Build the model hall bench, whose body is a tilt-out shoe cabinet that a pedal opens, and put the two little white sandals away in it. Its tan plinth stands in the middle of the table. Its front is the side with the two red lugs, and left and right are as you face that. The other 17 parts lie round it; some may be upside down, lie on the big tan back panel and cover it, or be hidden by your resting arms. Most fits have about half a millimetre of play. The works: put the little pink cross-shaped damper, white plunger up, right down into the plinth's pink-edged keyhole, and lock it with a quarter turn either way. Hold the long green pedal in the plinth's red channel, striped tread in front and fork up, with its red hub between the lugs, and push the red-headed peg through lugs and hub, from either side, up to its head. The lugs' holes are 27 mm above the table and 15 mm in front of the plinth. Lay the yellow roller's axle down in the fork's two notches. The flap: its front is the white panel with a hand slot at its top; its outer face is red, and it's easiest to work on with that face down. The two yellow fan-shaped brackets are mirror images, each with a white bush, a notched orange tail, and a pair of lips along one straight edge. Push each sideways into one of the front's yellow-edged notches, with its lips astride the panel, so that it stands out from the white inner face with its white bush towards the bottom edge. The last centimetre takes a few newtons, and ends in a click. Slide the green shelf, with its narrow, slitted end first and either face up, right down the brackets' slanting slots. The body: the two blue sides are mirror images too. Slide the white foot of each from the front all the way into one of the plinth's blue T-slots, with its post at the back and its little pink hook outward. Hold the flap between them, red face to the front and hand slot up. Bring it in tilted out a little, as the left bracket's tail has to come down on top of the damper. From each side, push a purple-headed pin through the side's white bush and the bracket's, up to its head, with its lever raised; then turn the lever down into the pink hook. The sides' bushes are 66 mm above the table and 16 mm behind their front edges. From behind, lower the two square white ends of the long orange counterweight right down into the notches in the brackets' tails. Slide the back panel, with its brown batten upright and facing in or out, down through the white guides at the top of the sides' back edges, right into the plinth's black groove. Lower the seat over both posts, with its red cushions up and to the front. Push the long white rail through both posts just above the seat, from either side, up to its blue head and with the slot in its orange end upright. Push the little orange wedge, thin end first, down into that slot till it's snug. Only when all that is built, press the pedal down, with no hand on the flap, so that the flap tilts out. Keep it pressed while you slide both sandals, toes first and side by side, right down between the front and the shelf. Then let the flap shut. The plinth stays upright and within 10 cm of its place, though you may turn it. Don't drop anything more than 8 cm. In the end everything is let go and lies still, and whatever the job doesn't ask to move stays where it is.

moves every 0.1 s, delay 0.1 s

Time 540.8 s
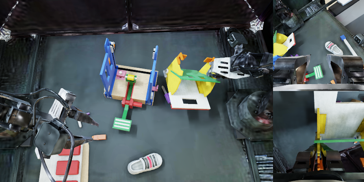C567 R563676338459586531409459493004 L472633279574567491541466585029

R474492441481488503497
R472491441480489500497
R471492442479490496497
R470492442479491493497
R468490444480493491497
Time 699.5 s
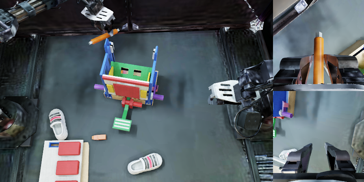C567 R561667309471596500596529506029 L470681389538592489428537559019

L476477478498514498490
L478474478500519500490
L481472477502523502490
L488475479503529505490
L495477482505533506490
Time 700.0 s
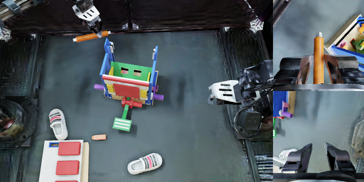C567 R561667309471596500596529506029 L461672382532592479447536576019

L509478483505533505490
L521483483504530505490
L529488484502525504490
L534490485501521502490
L534494486500516501490
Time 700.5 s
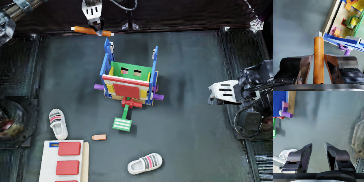C567 R561667309471596500596529506029 L466663377516595475483528595019

L532497487499512501490
L525499489499509500490
L518500491499506500490
L509497496500503499490
L504493499500501498490
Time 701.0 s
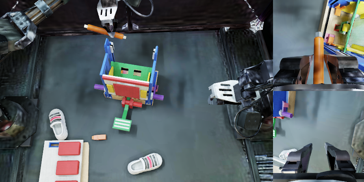C567 R561667309471596500596529506029 L477662374512596473497527596019

L502494499
L501496498
L501498498
L501497498
L500498498
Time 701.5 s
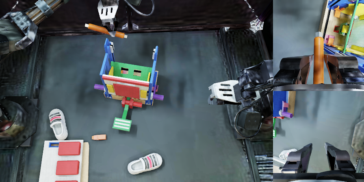C567 R561667309471596500596529506029 L478661374513596474497527596019

hold
hold
L501499497
L500499498
L501499498
hold
L500499499
L500499499
hold
hold
L500499499
L500499499
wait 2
L503505498500500502490
L507509497500499503490
L515514497500499503490
L525515494
L530519493501499501490
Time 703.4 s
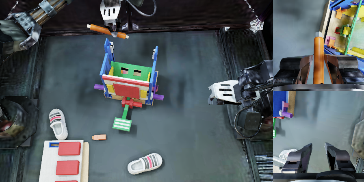C567 R561667309471596500596529506029 L480663375512596474495527596019

L532521493501497501490
L531525494502495501490
L529528496502494501490
L526529497502492500490
L524530497501490500490
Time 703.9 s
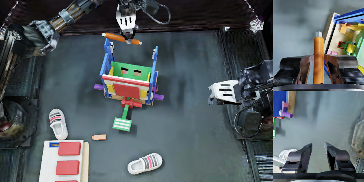C567 R561667309471596500596529506029 L492673374513596476488526596019

L522533495499490500490
L520537493497489501490
L516533493495490499490
L513532495494490497490
L511522494491491493490
